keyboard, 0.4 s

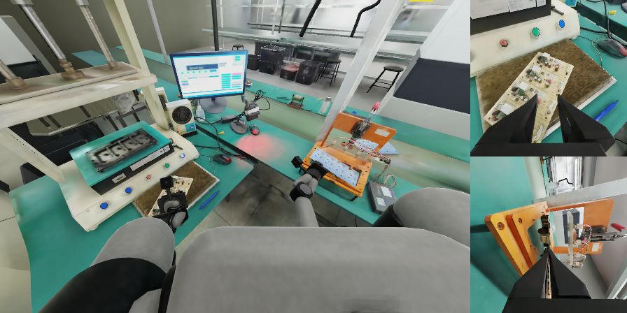R 407 543 468, 66 15 74, 23 -97 -1, 2. L -264 594 333, -26 62 74, 95 1 32, 35. Base. Camera 640, 0 72 70, 100 0 0

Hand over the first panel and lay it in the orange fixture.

R> a1 r4 w2 i1 x2
